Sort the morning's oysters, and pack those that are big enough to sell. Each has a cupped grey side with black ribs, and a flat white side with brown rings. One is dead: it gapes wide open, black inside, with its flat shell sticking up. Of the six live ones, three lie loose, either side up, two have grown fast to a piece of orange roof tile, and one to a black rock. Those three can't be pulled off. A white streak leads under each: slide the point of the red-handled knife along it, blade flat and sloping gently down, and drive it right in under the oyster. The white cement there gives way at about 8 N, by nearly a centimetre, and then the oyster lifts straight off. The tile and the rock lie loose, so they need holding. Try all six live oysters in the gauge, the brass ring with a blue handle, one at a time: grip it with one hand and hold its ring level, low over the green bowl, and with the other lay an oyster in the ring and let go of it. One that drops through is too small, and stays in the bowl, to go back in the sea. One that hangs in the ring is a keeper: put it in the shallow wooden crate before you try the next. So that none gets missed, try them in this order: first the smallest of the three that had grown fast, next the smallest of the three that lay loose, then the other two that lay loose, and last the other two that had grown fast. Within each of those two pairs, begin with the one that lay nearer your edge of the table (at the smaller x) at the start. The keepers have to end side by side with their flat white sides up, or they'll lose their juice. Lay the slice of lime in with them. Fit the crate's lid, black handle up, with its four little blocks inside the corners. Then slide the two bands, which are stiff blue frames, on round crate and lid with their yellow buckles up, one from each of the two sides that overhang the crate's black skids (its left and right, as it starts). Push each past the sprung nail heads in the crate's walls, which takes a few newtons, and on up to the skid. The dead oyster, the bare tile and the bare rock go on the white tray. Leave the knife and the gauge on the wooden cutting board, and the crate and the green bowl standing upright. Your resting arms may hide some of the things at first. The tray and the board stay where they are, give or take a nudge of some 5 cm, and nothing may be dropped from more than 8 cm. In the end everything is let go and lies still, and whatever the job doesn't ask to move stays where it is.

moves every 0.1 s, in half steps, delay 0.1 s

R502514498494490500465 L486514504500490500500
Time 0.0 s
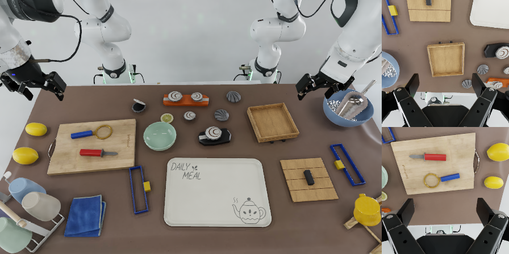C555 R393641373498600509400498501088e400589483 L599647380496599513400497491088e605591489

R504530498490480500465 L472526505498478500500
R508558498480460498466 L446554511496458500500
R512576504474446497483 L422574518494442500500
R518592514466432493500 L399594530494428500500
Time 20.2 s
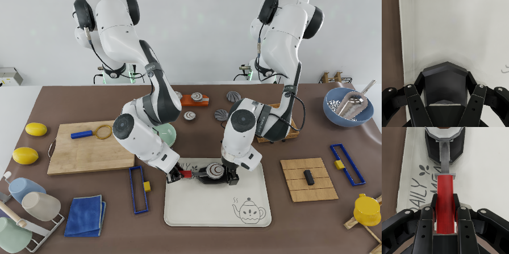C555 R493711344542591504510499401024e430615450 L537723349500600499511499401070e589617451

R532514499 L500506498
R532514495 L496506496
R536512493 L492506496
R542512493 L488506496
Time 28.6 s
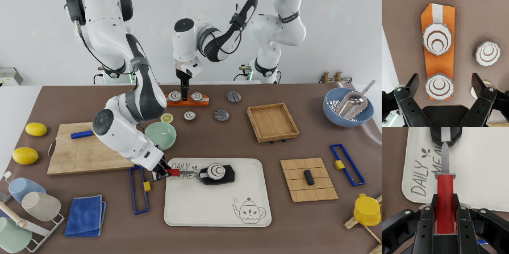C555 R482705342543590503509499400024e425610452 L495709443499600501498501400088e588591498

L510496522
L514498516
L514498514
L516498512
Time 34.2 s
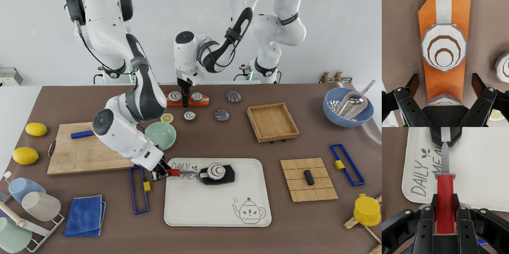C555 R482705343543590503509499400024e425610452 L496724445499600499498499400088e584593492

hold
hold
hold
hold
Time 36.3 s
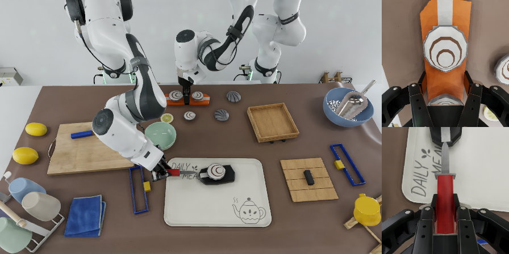C555 R482704343543590503509499400024e424610453 L498721446500600501499501400062e586592494

R503474560500508502490 L554450423498512502490
R504480576500510502490 L560460419498514502490
R506488592500514502490 L560474421498514502490
R506492600498516504490 L560480425498512502490
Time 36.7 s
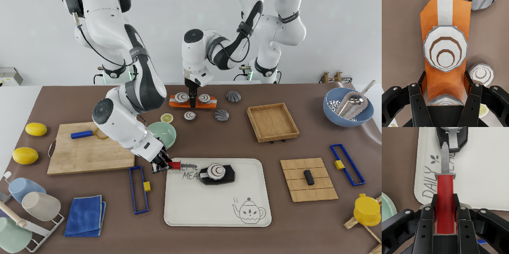C555 R483700349544590502505500400024e423605458 L506716435500600500494500400062e589591497

R504494606498516504490 L560484429498512502490
R498496586498514504490 L545486447498510502490
R496496586498512502490 L547486447498510502490
R494496586498512502490 L547486445498510502490
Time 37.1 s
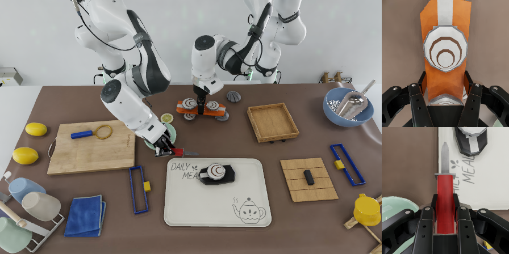C555 R485699363544590499497500400024e420597469 L514715425500600500489500401062e591591496

R498498592498514502490 L555484435498510502490
R500496578498512502490 L547484443498508502490
R502494582498512502490 L547484441498508502490
R500492584498512502490 L545484437498510502490
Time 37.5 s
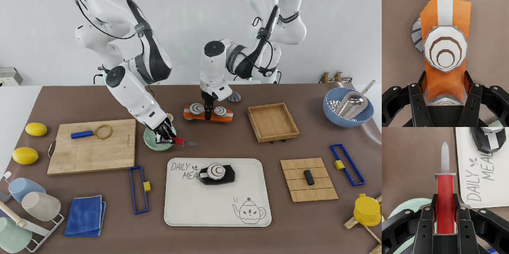C555 R485700377543590496490501400024e416592479 L523715417500600500486500401062e592591494

R500492590496514502490 L548484431498512502490
R500492574496510502490 L537484439498510502490
R500494578496512502490 L537488435498510502490
R500496580498514502490 L537494433498512502490
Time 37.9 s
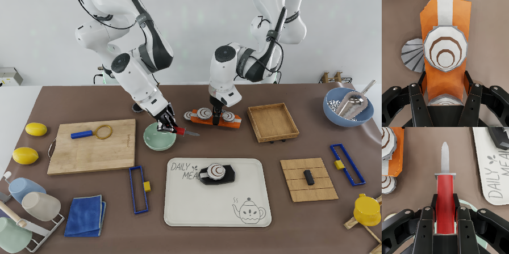C555 R486700389543590494484501401024e412588488 L531715409500600500482500402062e594591493

R502498586498518504490 L540498427498514500490
R501496562496512504490 L527500439498510500490
R501500556496508502490 L521510440498508500490
R501502548496506500490 L517516444498506500490
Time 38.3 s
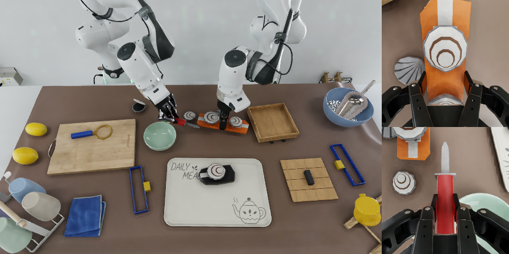C555 R487701400542590491478501403024e408587494 L537715404499600500479500402062e595591491

R501506544496504500490 L517518444
R505504534 L513516448
R508506522 L507516454496506500490
R508508512 L501518460496506500490
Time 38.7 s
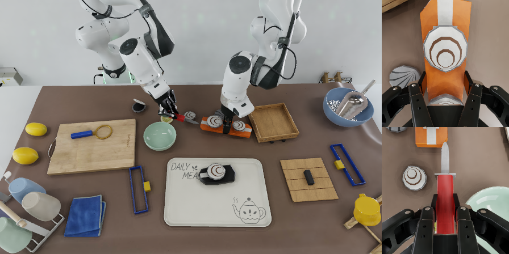C555 R486703407541591490476500403024e406586498 L540717401499600501479501402062e594592488

R510510504 L497516464494506500490
R512510502 L497516464494506500490
R514510500 L499514464494506500490
R516510496 L499514466494506498490
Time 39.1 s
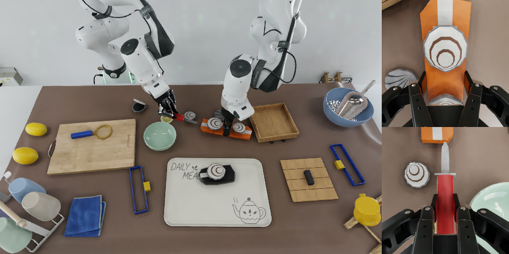C555 R485706409540591490475500403024e406586498 L540720400499600502479501402062e594592486

R516514494 L499514466494506498490
R516514490 L499514466494506498490
R516512488 L499510466494504498490
R516508486 L499506466494504498490
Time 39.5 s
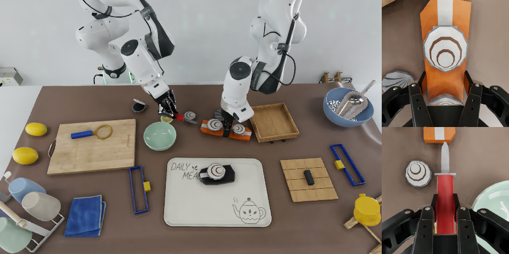C555 R485707410541591489475500403024e406586498 L541722400499600502479502402062e594593485

R516504486 L499502466494504498490
R516502486 L499500466492504498490
R516502486 L499500466492504498490
R512500488 L499500468492504498490
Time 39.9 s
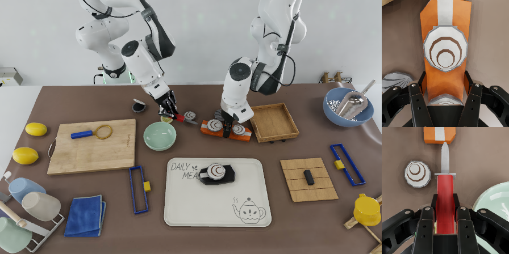C555 R486708410541590489475499403024e407586498 L541722399499600502478501402062e594593484

R508498488 L499500474
R504498490 L496502482
R502498494 L496502490
L496502498
